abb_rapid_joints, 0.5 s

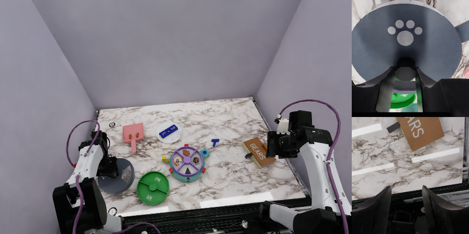R joints -20 66 70 -68 -4 -9, 219 -371 208, 42 -8 -91, -17 -98 1, 48. L joints 11 87 63 -62 -11 -76, 257 358 93, 1 21 -98, 100 -5 0, 30. Camera -100 73 882, 65 -4 -76, -9 -100 -2
T_ROB_R: MoveAbsJ [-20.0,66.4,70.4,-68.5,-3.7,-8.7], vmax, fine, tool0;
T_ROB_R: g_MoveTo 48.3;
T_ROB_L: MoveAbsJ [11.0,87.3,62.9,-62.0,-10.9,-75.8], vmax, fine, tool0;
T_ROB_L: g_MoveTo 30.2;

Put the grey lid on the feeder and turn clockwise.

T_ROB_R: g_MoveTo 48.5;
T_ROB_L: MoveAbsJ [-18.7,93.1,88.0,-81.2,-11.1,-75.7], vmax, fine, tool0;
T_ROB_L: g_MoveTo 16.7;
